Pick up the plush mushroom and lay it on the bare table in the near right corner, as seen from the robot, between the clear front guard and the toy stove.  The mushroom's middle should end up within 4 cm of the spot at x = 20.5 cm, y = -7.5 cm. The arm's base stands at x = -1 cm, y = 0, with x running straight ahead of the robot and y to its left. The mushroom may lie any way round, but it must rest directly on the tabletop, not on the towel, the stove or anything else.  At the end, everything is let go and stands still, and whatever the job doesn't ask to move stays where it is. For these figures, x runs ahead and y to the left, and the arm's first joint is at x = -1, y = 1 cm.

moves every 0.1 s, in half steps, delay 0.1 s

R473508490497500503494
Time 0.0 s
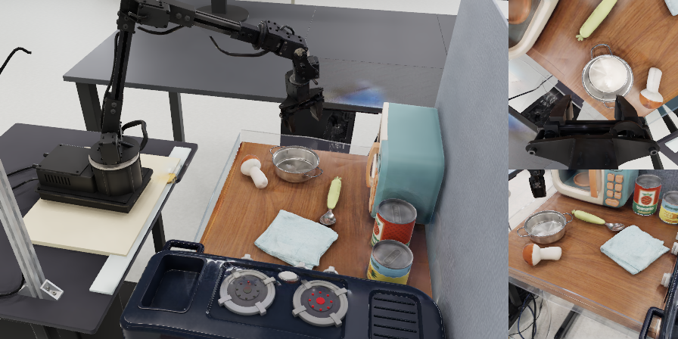C536 R521633466515598514414519453056

R450512479493500505494
R421520468491500510489
R410524462488500508492
R420530465487498507500
R434530470489500506500
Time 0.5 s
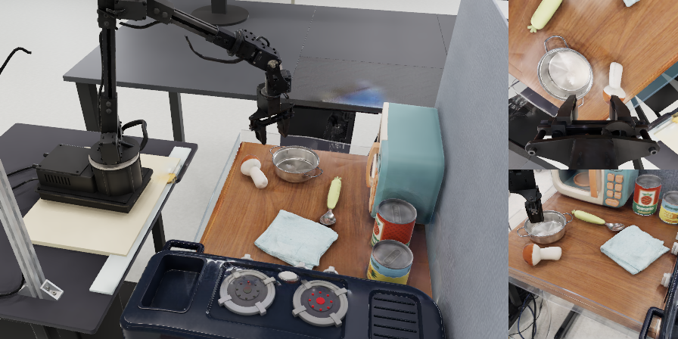C536 R503639460504600506414506450044

R459530480492502503500
R478530486494502502500
R495516491
R503506497
R506502498
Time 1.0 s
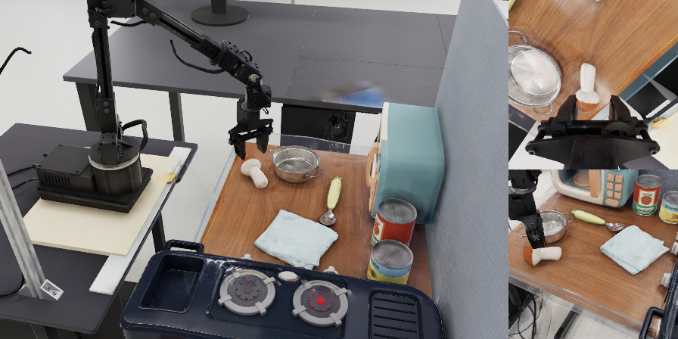C536 R494644456500600501415501448044

R505504496
R505504496
R506502498
hold
hold
hold
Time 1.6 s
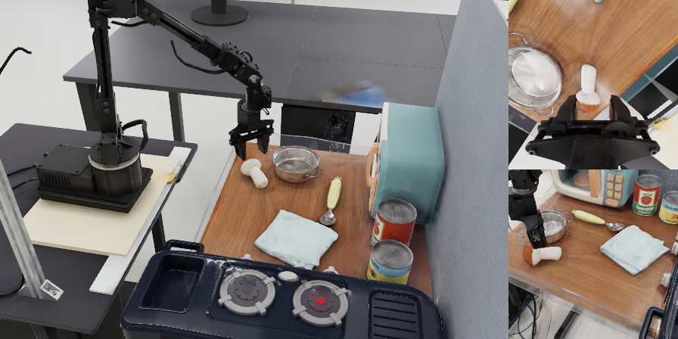C536 R495645456501600501414501449044

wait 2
R509520495
R519540489
R514552491
R505556496
R500548500
R498542501
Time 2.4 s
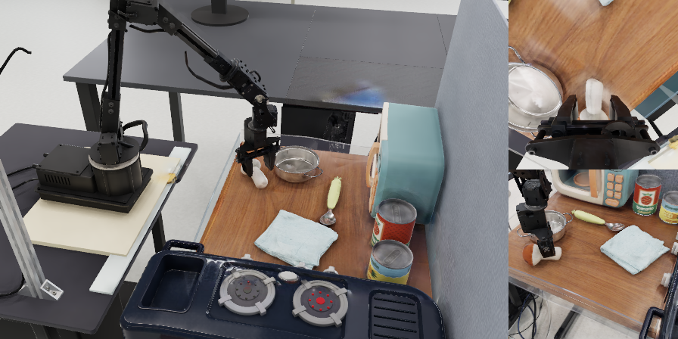C536 R498655455502600500413502451044

R494534500
R496526499
R497512499501500502460
R496504501501500502460
R498500501500500500472
